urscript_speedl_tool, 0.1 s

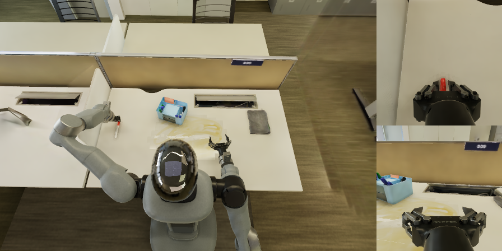R 191 1200 582, -12 28 95, 99 0 12, 102. L -522 1276 738, 0 94 35, 100 1 -3, 25. Camera 1301, 0 88 48, 100 0 0

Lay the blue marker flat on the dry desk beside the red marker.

speedl(in_tool([0.000, 0.000, 0.000, 0.00, 0.00, 0.00]), a=5) # right
rq_move(0) # right
speedl(in_tool([0.080, 0.135, -0.139, 0.05, 0.35, 0.19]), a=5) # left
rq_move(178) # left
